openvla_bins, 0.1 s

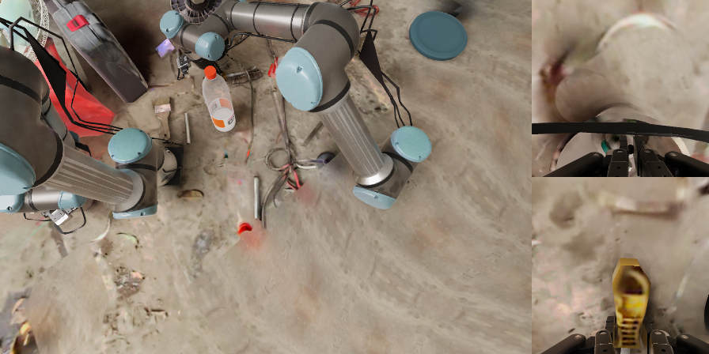R -177 -399 1111, 33 16 93, -25 -93 25, 31. L -693 91 1004, -15 12 98, -72 67 -20, 10. Camera 991, 1 -26 -97

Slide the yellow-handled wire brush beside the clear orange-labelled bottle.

128 128 128 128 128 128 1 128 128 128 128 128 128 69
